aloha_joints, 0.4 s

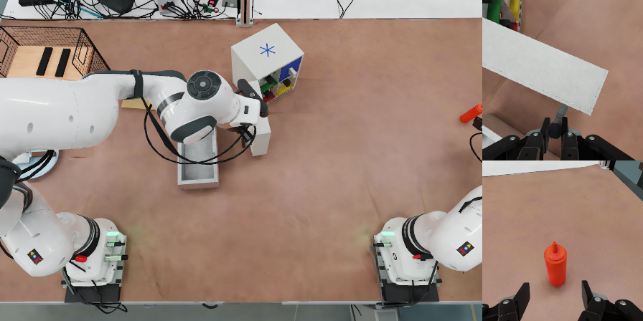R joints -142 78 69 -142 -124 158 30, 406 -869 103, 72 -16 -67, -20 -98 2, 64. L joints -48 4 -11 -132 4 153 -7, 319 21 207, 16 -25 -96, -82 -57 1, 17. Camera -90 27 1044, 34 0 -94, 0 -100 0
[-0.846, 0.076, -0.185, -2.304, 0.078, 2.670, -0.121, 0.20, -2.477, 1.360, 1.197, -2.484, -2.160, 2.757, 0.532, 0.72]

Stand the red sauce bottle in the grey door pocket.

[-0.846, 0.076, -0.185, -2.304, 0.078, 2.670, -0.121, 0.00, -2.331, 1.467, 1.147, -2.346, -2.232, 2.748, 0.571, 0.72]
